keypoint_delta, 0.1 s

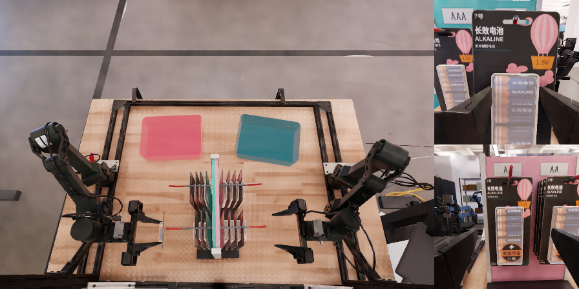R 164 802 98, -99 -17 0, 0 1 100, 79. L -183 795 93, 100 -1 1, 1 0 -100, 50. Camera 1026, -1 91 42, 100 1 0

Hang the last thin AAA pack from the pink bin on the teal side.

R500500500500500496500500505 L505499500500499541501500458
